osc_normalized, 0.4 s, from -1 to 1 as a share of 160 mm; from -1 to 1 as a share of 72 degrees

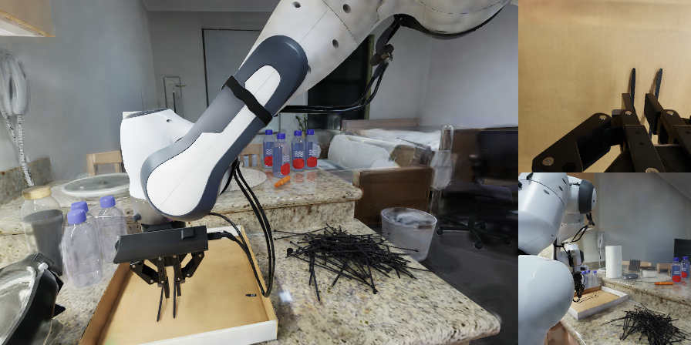R 507 379 59, 12 -3 -99, 20 98 0, 18. Camera 14 425 408, 87 -43 -24, -45 -89 -2

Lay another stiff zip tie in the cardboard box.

[0.055, -0.599, 0.175, 0.006, 0.026, 0.125, 0.61]
